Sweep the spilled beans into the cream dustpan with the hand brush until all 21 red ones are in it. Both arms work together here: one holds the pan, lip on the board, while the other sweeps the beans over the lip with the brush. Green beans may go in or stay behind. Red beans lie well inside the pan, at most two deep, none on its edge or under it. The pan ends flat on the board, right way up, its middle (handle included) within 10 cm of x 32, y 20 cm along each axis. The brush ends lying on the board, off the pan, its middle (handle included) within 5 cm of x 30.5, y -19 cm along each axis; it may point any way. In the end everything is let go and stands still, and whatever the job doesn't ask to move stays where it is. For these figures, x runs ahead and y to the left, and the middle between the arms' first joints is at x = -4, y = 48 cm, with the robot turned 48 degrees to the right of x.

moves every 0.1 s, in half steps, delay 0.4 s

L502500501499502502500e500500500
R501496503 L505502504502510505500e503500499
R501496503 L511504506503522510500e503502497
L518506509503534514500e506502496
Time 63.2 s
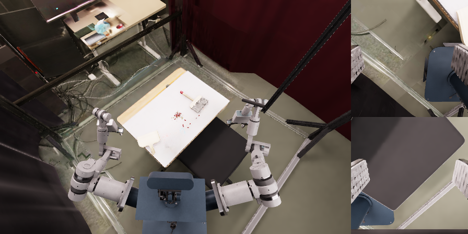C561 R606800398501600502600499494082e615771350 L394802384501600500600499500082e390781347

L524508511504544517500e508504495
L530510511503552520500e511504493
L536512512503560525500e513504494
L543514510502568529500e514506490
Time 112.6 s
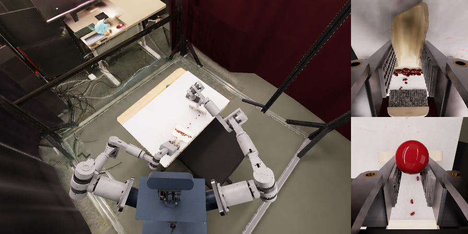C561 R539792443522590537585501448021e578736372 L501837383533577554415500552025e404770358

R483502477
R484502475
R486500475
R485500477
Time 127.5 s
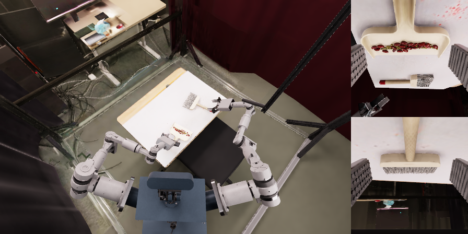C561 R568823458433564538451500413078e598766359 L497822388532578553414499552078e400763364

hold
hold
hold
hold
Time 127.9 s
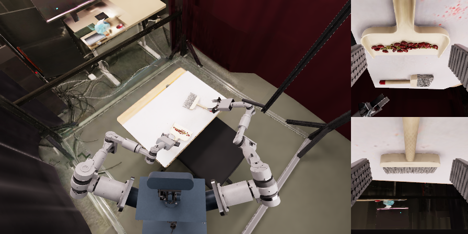C561 R568823458433564538451500413078e598766359 L497822388532578553414499552078e400763364

done
